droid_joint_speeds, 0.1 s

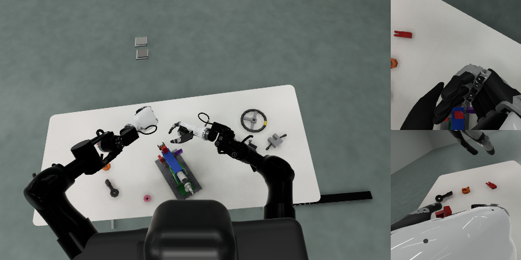R joints 66 -9 7 54 -32 10 -1, 470 64 182, -21 96 -17, 95 16 -27, 43, tips -36 114 223, -29 172 204, -40 120 159, -60 125 150, -80 130 142. L joints -103 35 28 -85 115 -5 -2, 518 161 228, 27 11 -96, 52 -85 5, 43, tips 36 115 225, 30 174 207, 41 123 159, 61 128 151, 82 135 145. Camera 22 -29 1224, 41 -1 -91, -6 -100 -2

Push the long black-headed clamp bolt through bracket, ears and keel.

[-0.33, -0.78, -0.34, 0.44, -0.55, -0.83, -0.66, 0.49, 0.000, 0.000, 0.000, 0.000, 0.000, 0.000, 0.000, 0.000, 0.000, 0.000, 0.000, 0.000, 0.000, 0.000, 0.000, 0.00, 0.00, 0.00, 0.00, 0.00, 0.00, 0.00, 0.50, 0.000, 0.000, 0.000, 0.000, 0.000, 0.000, 0.000, 0.000, 0.000, 0.000, 0.000, 0.000, 0.000, 0.000, 0.000]
